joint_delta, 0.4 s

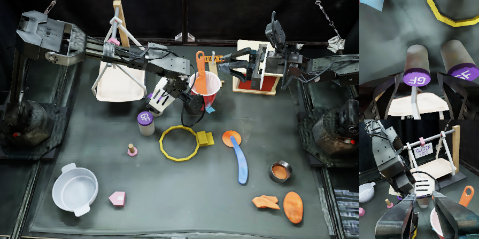R joints -14 -31 61 3 -23 9, 89 -106 260, 25 96 -14, 94 -28 -20, 22. L joints 7 29 -7 13 87 29, 97 85 73, 18 37 -91, -90 45 0, 62. Camera -427 -3 812, 52 1 -85, 3 -100 0

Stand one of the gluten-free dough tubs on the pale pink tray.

R500500500500500500501 L503500519502480492501
